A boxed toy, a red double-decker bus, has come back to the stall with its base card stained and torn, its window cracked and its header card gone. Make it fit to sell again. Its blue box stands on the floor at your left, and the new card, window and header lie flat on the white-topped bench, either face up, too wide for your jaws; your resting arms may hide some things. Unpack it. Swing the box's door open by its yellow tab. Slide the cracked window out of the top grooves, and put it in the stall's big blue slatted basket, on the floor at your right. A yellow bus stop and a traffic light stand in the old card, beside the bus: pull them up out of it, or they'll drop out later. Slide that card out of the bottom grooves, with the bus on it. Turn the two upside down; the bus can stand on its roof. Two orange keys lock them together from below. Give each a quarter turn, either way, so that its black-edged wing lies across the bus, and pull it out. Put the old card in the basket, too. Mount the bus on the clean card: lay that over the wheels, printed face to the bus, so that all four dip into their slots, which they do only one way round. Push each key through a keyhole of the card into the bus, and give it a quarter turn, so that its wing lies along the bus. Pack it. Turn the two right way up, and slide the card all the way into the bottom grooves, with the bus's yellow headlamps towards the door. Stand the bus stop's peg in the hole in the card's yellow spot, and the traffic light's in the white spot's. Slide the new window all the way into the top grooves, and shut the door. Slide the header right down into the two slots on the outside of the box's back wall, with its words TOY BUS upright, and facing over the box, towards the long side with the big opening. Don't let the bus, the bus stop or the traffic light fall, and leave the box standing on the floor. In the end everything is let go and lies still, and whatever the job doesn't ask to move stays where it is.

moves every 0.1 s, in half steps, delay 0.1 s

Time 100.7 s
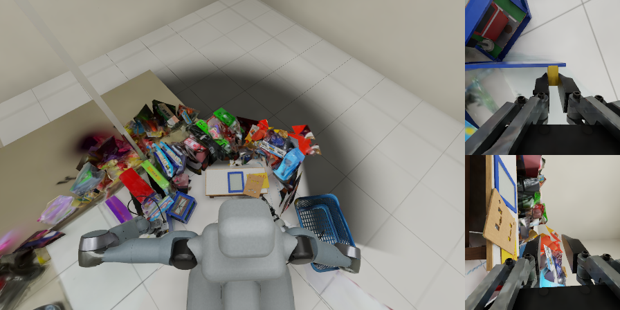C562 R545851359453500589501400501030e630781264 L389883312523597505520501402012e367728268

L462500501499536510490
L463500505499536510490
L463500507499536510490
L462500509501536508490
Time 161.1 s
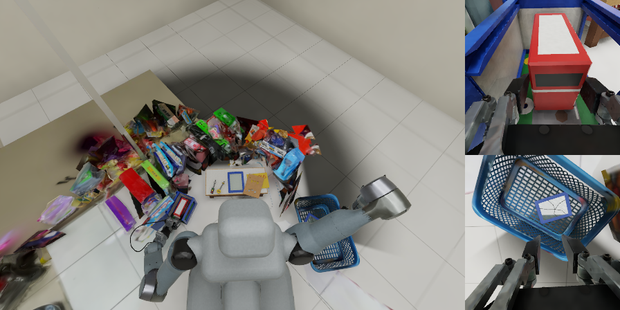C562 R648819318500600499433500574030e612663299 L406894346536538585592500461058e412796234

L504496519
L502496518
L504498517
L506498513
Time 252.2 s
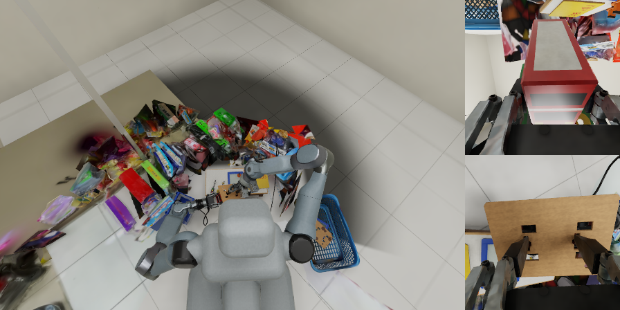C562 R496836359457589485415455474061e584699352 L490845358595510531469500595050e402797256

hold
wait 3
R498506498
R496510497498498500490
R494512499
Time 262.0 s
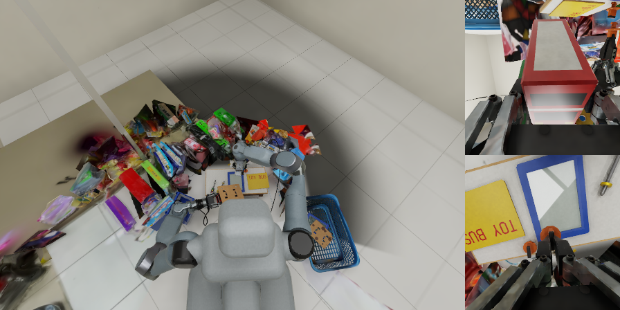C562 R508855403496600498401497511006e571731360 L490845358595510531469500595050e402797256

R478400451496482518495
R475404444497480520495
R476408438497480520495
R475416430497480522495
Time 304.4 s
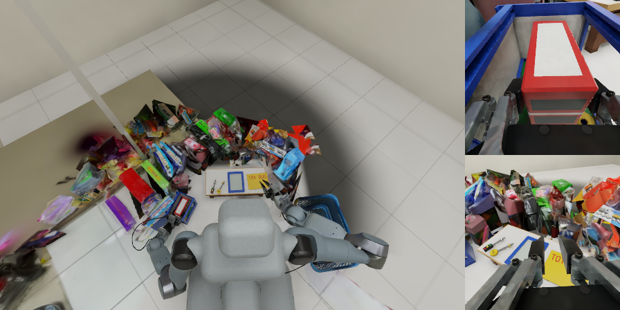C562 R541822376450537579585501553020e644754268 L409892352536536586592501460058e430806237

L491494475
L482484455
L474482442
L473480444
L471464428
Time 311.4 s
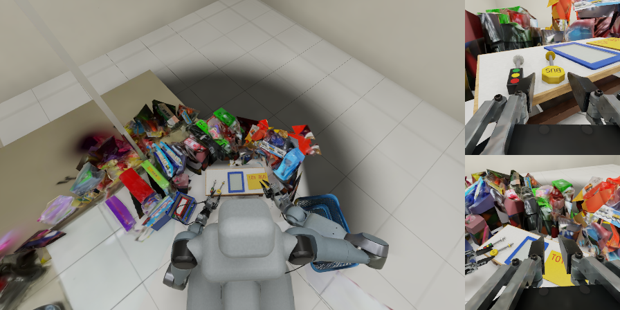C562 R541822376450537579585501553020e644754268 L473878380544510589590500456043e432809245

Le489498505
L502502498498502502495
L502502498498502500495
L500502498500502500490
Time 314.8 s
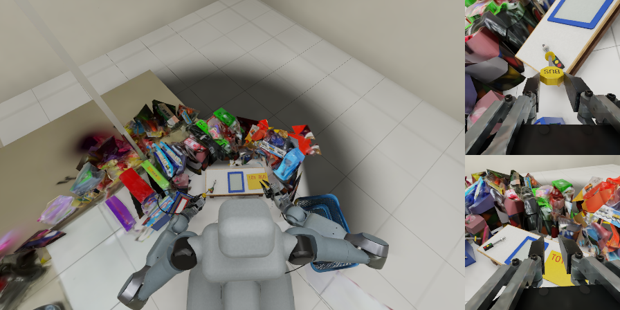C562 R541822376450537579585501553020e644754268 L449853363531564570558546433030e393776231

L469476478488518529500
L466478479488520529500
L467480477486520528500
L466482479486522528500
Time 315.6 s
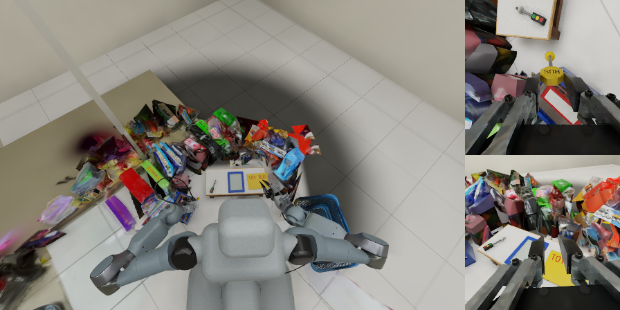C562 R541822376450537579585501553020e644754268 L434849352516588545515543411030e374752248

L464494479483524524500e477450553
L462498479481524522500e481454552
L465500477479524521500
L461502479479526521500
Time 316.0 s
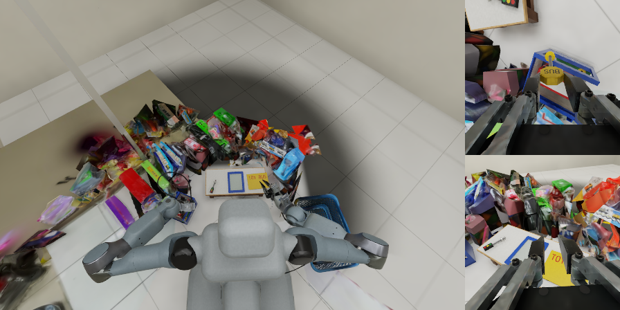C562 R541822376450537579585501553020e644754268 L426849346507595529493530405030e369743258

L462504479479526517500
L464504483482522516500
L469502488484518514500
L479504491487514508500
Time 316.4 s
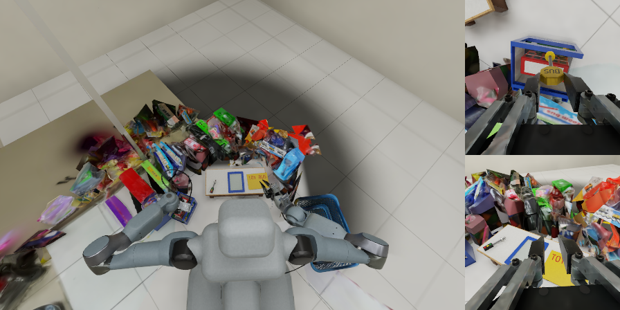C562 R541822376450537579585501553020e644754268 L419851341498599514474513404030e369743263

L490502499494508503500
L490502497495508505500
L489502492493510505500
L489502492491508505500
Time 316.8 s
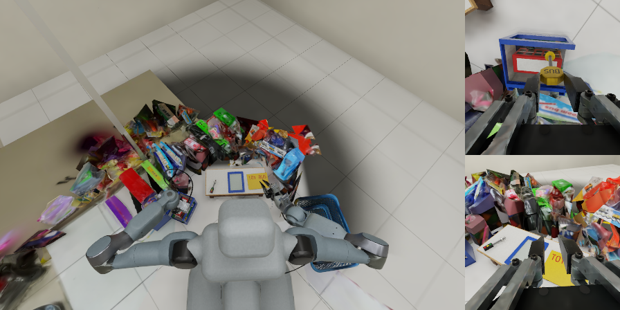C562 R541822376450537579585501553020e644754268 L416851340495599509467507406030e369747263

L487500494493508505500
L491502495494508503500e501502510
L487502492493508505500
L490500497495506505500
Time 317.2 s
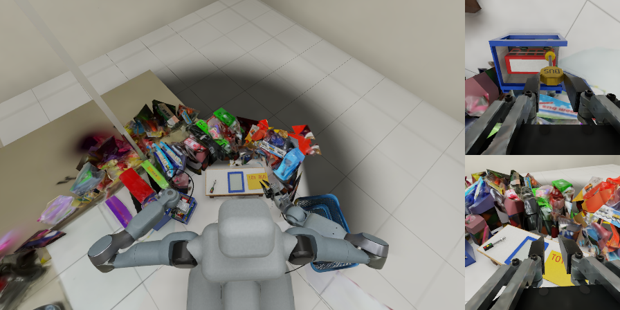C562 R541822376450537579585501553020e644754268 L413852338492600504462501408030e370749265

hold
Le497492506
Le497488506
hold
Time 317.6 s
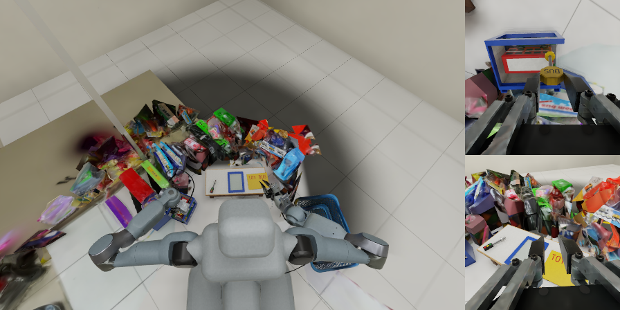C562 R541822376450537579585501553020e644754268 L413852338491600504461500408030e370749265

hold
hold
L498528500
L498556498502500498500
L501570492
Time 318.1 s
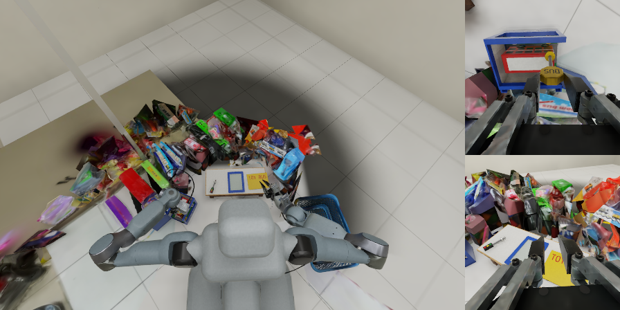C562 R541822376450537579585501553020e644754268 L413857339491599505461502408030e371752265

L499570490
L501566494
L501556496
L500544498e508520503
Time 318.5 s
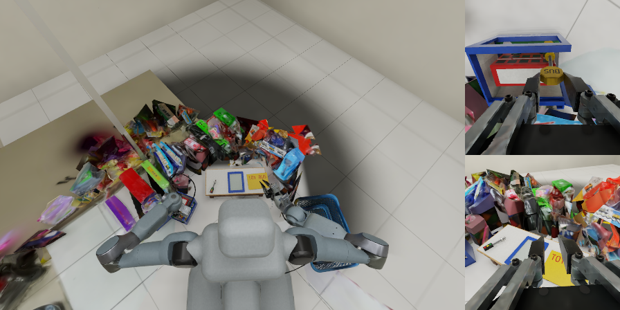C562 R541822376450537579585501553020e644754268 L413870338491600505461501408030e373759265

L502524498e501506504
L500520500
L502520502
L502522498
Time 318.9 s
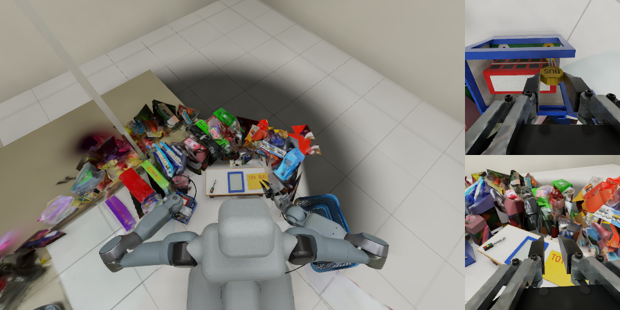C562 R541822376450537579585501553020e644754268 L413875337491600505461501408030e374762265

L502518500
L502516500
L502514500
L502516500
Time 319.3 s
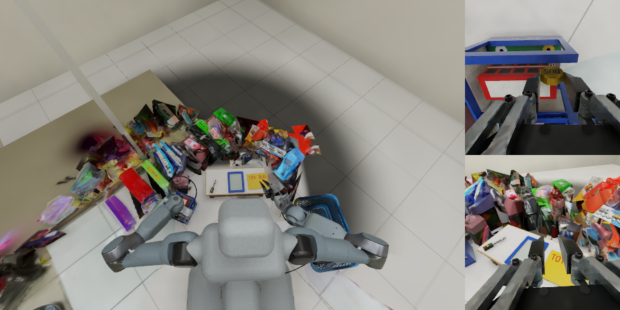C562 R541822376450537579585501553020e644754268 L413878337491600505461501408030e375764265

L502514500
L500508500
hold
hold
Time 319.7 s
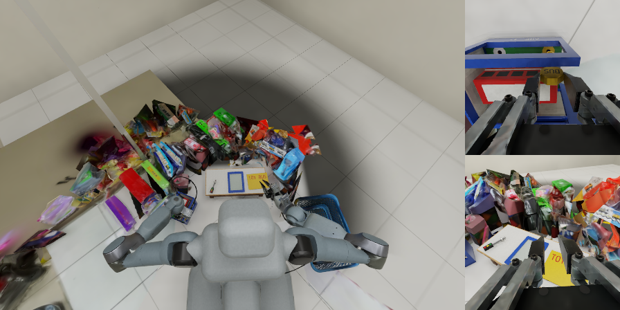C562 R541822376450537579585501553020e644754268 L413880337491600504461501408030e376766265

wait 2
L502506502
L502510502
L500512500
L500512500500498500500
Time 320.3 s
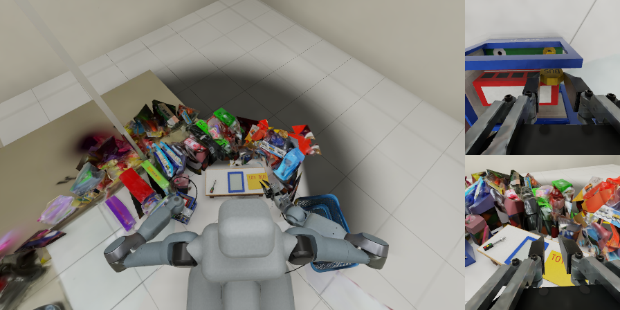C562 R541822376450537579585501553020e644754268 L414882337492600505461501408030e376767265

L500512500
L500512500
L500512500
L500512500
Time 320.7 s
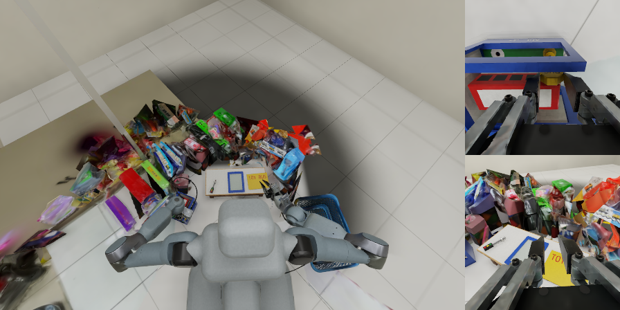C562 R541822376450537579585501553020e644754268 L414884337492600505462501408030e377768265

L500506500
hold
hold
hold
L500500500502500498514
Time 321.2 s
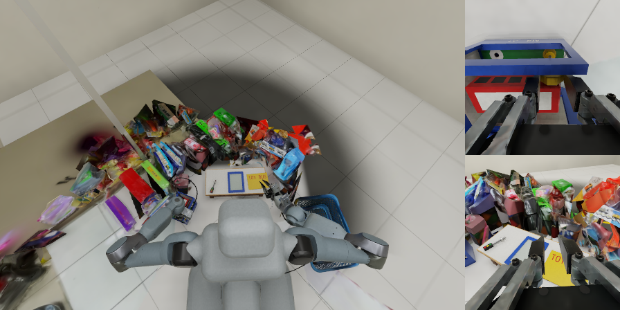C562 R541822376450537579585501553020e644754268 L414885337492600505462501408030e377769265

L500500500500500498513
L498500498500500500510
hold
hold
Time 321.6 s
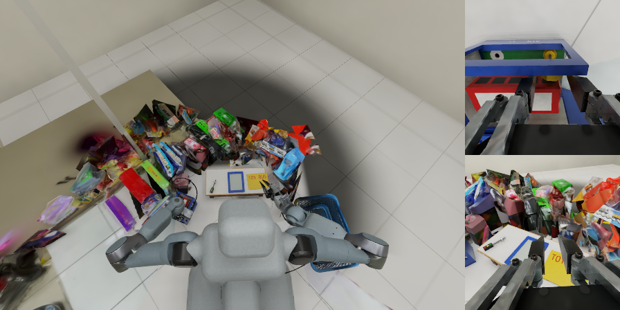C562 R541822376450537579585501553020e644754268 L414885338492600505462502408042e376767265

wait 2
L500450500
L498402502
L504388513506496497500
L513400512511490495500
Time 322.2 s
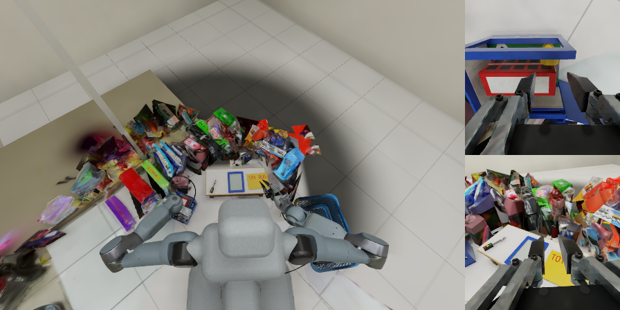C562 R541822376450537579585501553020e644754268 L413870338493600506464503407042e373759264

L522442513517484492495
L530476518522478487495
L529492510522474487490
L525492511522474489492
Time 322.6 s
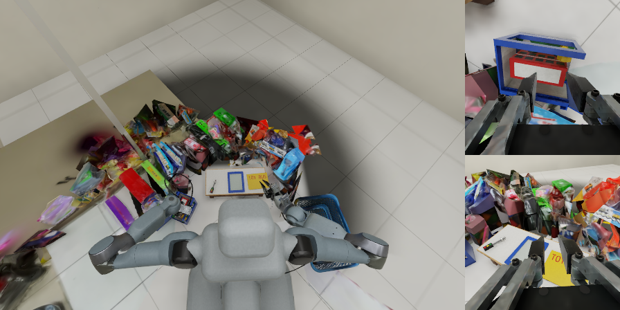C562 R541822376450537579585501553020e644754268 L418862343498598522480521404036e370748263

L529494508520474487494
L527494512522474485500
L527494512522474483500
L527496510521476483500e510518459
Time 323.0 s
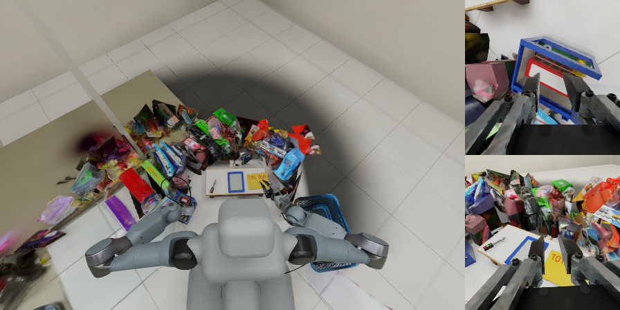C562 R541822376450537579585501553020e644754268 L423860347503592539503539408031e370746258

L527496510519476482500e516536444
L529496512519474480500
L528498514519476478500
L528498514519476476500
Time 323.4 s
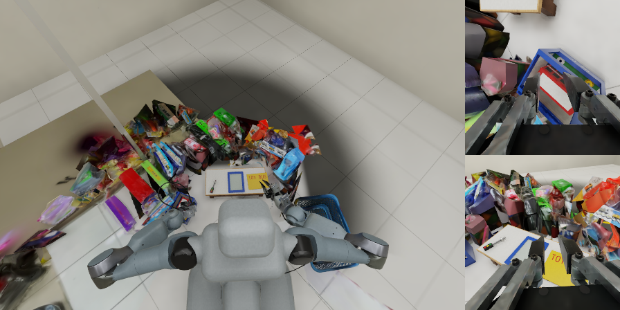C562 R541822376450537579585501553020e644754268 L429858351507584553524550417031e374752248

L524500513519476476500
L522500513520476474500
L522502513518478474500
L522504513518478474500
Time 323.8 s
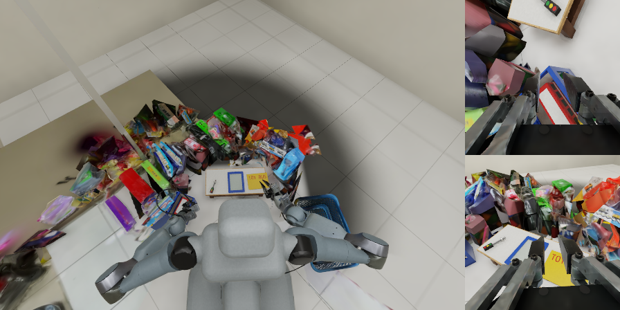C562 R541822376450537579585501553020e644754268 L435857354512574567547555431031e382762235

L524504515518480472500e556550445
L525506511518480470500e557548451
L520506515518480470500
L522508513516484470500
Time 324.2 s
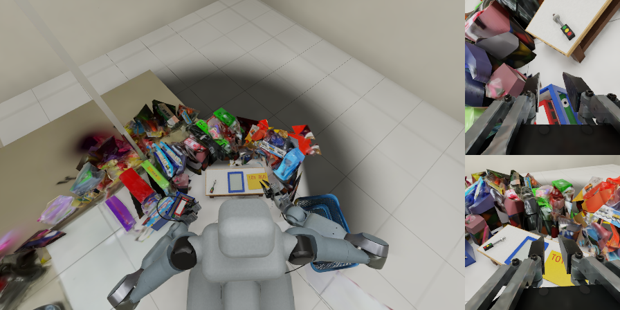C562 R541822376450537579585501553020e644754268 L440856358516559579567552447031e392771226

L524508515516486470500
L524508515516484470500
L524510515514486468500
L526512516515488466500
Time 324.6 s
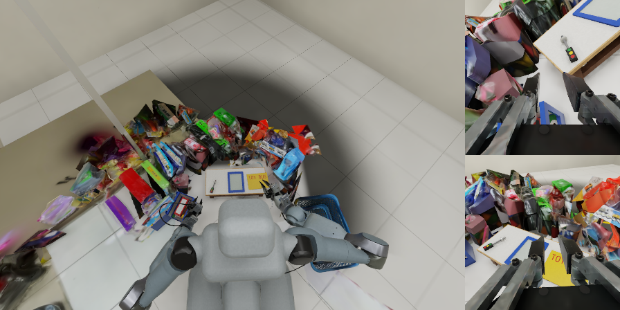C562 R541822376450537579585501553020e644754268 L446856362520545587582541460031e402779222

L522512517514490468500
L524512515514490468500
L526512516515492466500
L528514516515492466500
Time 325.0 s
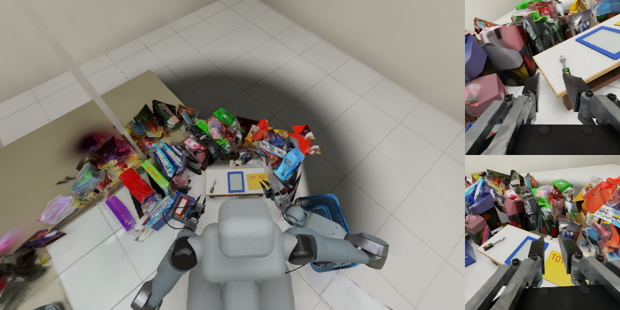C562 R541822376450537579585501553020e644754268 L451857366523528593593523470031e411787222

L524514517515492466500
L526514516515494466500
L522526513509496479500
L517534510503498490500
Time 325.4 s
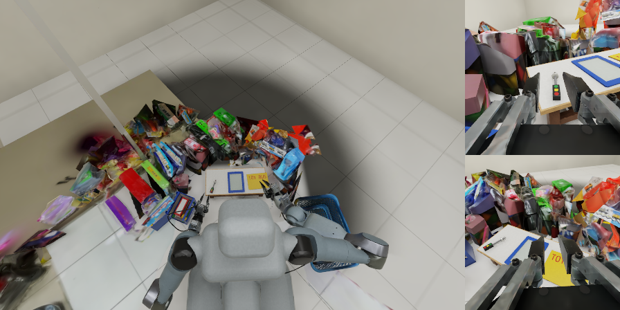C562 R541822376450537579585501553020e644754268 L455859369523513596597505476031e418795225

L515528510501500494500
L511524510
L511518508501500496500e527518508
L509516505e527516506
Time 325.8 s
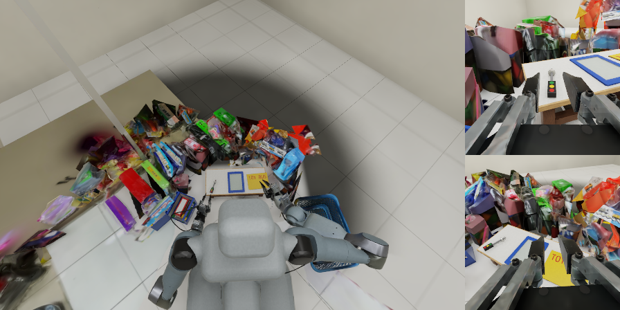C562 R541822376450537579585501553020e644754268 L458863371524512596597502476031e422799228

L503514504503498496500
L503512506
L507514507
L507510505
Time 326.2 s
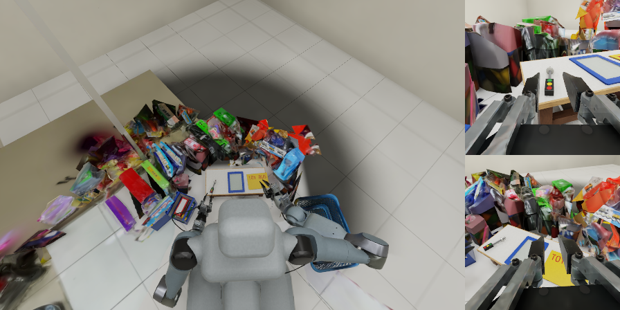C562 R541822376450537579585501553020e644754268 L459866372523511597597501477031e426801230

L506504501
L504502499
L504500499
L504500499
L504500501
L504502499
L504502499
L504502499
L506500501
L506500501
hold
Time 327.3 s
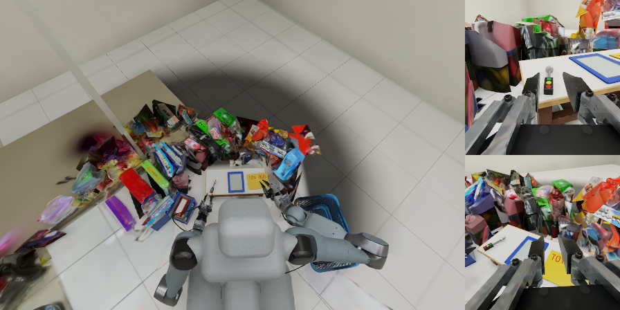C562 R541822376450537579585501553020e644754268 L459867372523510597597501477031e426802231

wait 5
L501522510500504498500
L501538520500508498500
L495542522500508500500
L496534518500506500500
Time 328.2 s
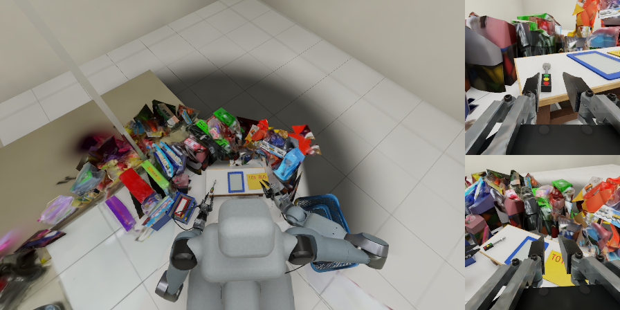C562 R541822376450537579585501553020e644754268 L461872375528509596596500472030e426804236

L494530513500504500500
L497518510
L499512510
L502508512
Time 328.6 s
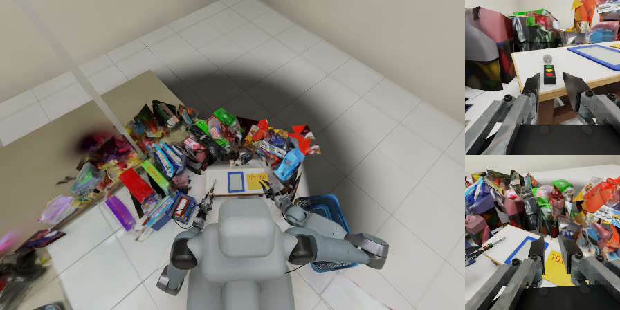C562 R541822376450537579585501553020e644754268 L460876377530510595595500470030e427806241

L502506514
L502506512
L502506512e515508508
L502506512
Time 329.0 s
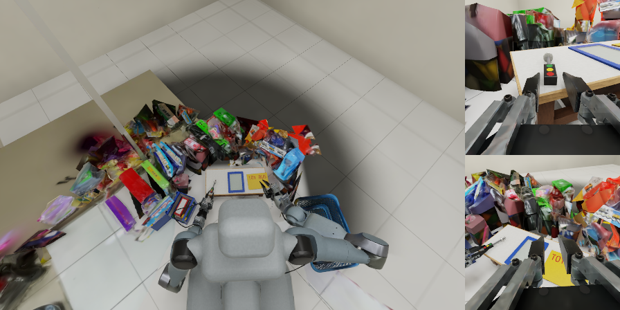C562 R541822376450537579585501553020e644754268 L462877379530509595595500470030e428808243

L495504509
L494502503
L496500499500500500495
L496498499500500500495
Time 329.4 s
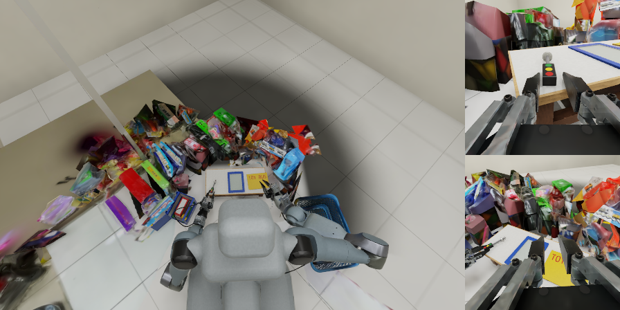C562 R541822376450537579585501553020e644754268 L462878380530509595595500470029e429808244

L494500501500500500490
L494498501500500500490
L494498501500500500490
L494498501500500500490
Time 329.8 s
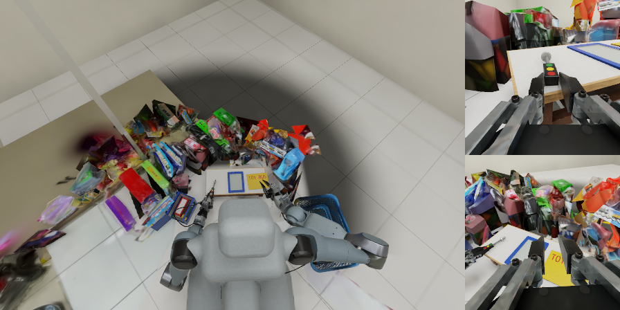C562 R541822376450537579585501553020e644754268 L462878380531509595595500469017e429808244

L494498501500498500491
L494498501500498500492
L494498501500498500495
L496500501500500500495
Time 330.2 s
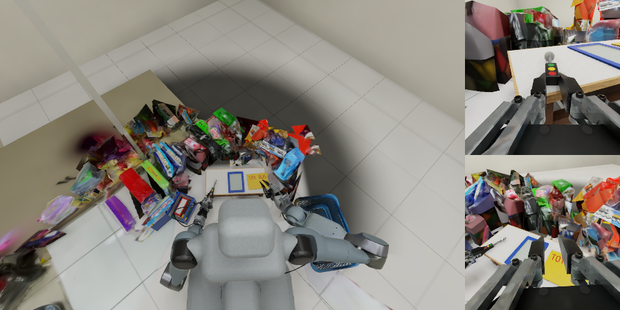C562 R541822376450537579585501553020e644754268 L462878380530510595595500469016e429808244

L496498501500500500505
L496498501
L494498501
L494498501
L494498501
L494498501
L494498501
L496498501
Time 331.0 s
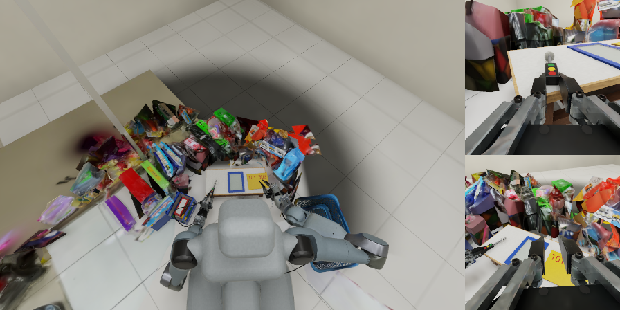C562 R541822376450537579585501553020e644754268 L461878381531510595595500469017e428808244

hold
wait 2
L498454498499500504500
L496408497
L490406497496504516500
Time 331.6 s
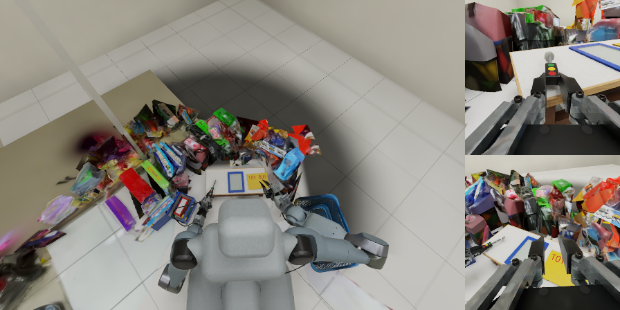C562 R541822376450537579585501553020e644754268 L460871380530512595595501470017e425805240

L487434494490506529500
L481450491490506533500
L485454492490508533500
L483462492488508533500
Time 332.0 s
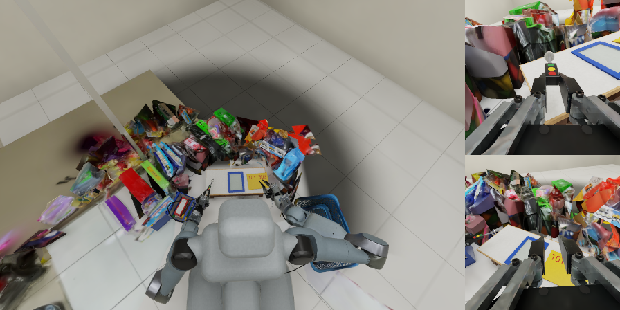C562 R541822376450537579585501553020e644754268 L456862378530529591591520464017e415797232

L481460491488508533500
L481464489488510533500
L483464492490510531500
L483470492488512531500
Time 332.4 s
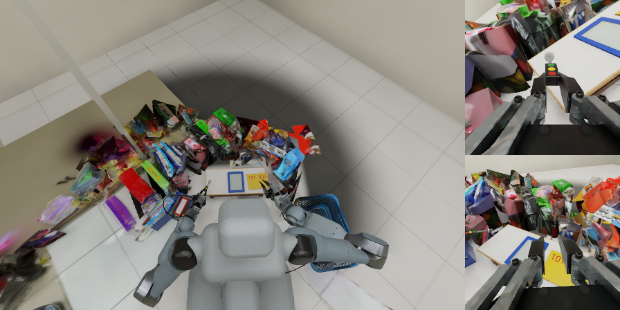C562 R541822376450537579585501553020e644754268 L451856376526545586582537456017e405789232

L483472492486514530500
L481472493486514530500
L483474494486516530500
L482474496488518529500
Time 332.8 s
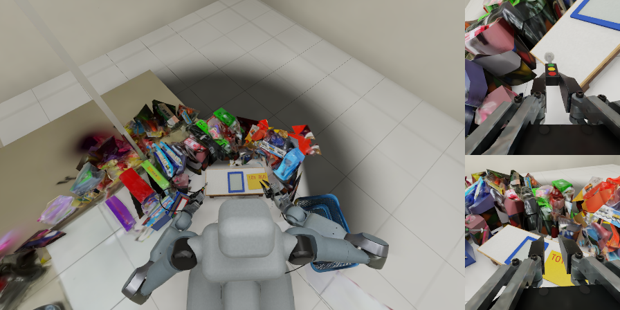C562 R541822376450537579585501553020e644754268 L447853373522561576567547443017e394782236

L482476496486518528500e454468538
L481482493484518528500
L482478498486518526500
L481484493484520526500
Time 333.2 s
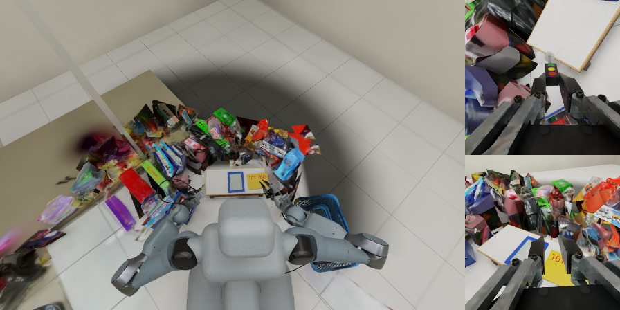C562 R541822376450537579585501553020e644754268 L442850371517574565549551429017e384774245

L483488492485522524500
L479490493485522524500
L479492493483522524500
L478492495481524524500
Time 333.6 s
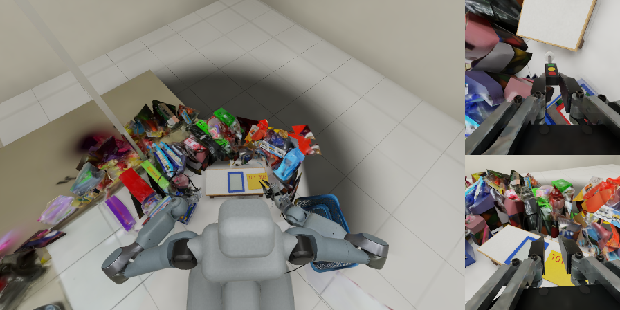C562 R541822376450537579585501553020e644754268 L438849368513584552528547416017e377766257

L478494495481524522500
L474498497483524522500e494494542
L475500495481524520500e499504538
L478502495479524517500
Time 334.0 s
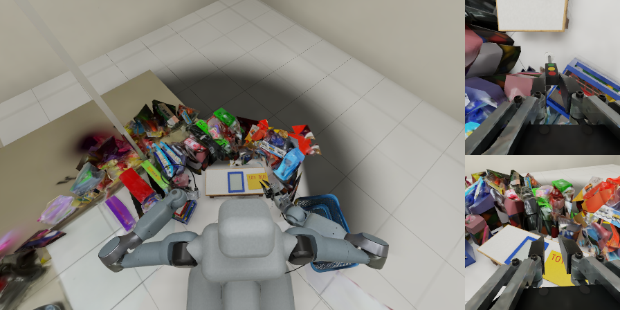C562 R541822376450537579585501553020e644754268 L433849366507593537505536407017e374762267

L476502499481524518500
L476504497480524515500
L476506495478526513500
L478508497480524513500
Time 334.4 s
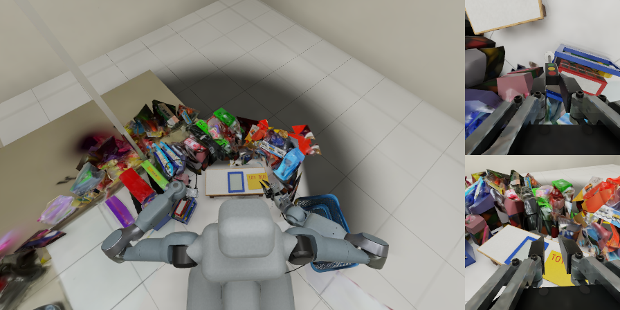C562 R541822376450537579585501553020e644754268 L429849363502598520483520404017e375763275

L480508499484518512500
L486506498487516508500
L486506498487514506500e500490532
L486506498489514507500e499484534
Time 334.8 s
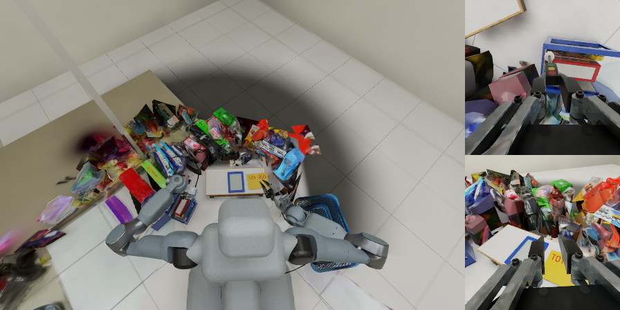C562 R541822376450537579585501553020e644754268 L426851362498599510470509405017e376765281

L480506497489514509500
L484506496489512509500
L494504501496506503500
Le496488512
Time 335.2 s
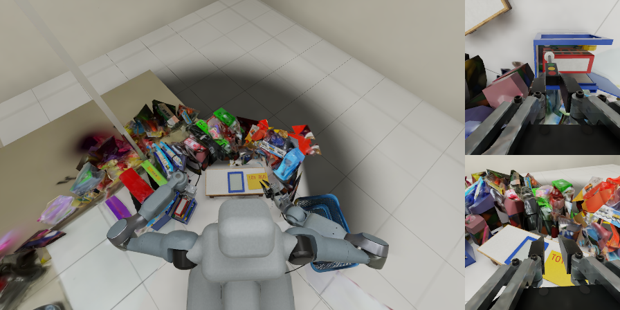C562 R541822376450537579585501553020e644754268 L423851361494600504462501407017e376764285

Le497488510
hold
hold
hold
